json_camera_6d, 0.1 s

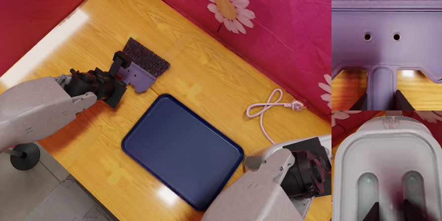R 317 113 593, 60 7 80, 24 94 -26, 22. L -137 -69 841, 26 -10 96, 80 57 -16, 24. Camera 819, 0 -27 -96
{"right": {"position": [0.317, 0.113, 0.593], "rotation": [0.766, -0.341, -0.545, 0.236, 0.938, -0.255], "gripper": 0.022}, "left": {"position": [-0.137, -0.069, 0.841], "rotation": [0.534, -0.812, -0.234, 0.803, 0.574, -0.159], "gripper": 0.024}}

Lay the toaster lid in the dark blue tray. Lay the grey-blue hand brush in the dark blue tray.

{"right": {"position": [0.283, 0.119, 0.603], "rotation": [0.771, -0.375, -0.515, 0.278, 0.925, -0.257], "gripper": 0.000}, "left": {"position": [-0.120, -0.058, 0.833], "rotation": [0.533, -0.813, -0.236, 0.803, 0.573, -0.161], "gripper": 0.000}}
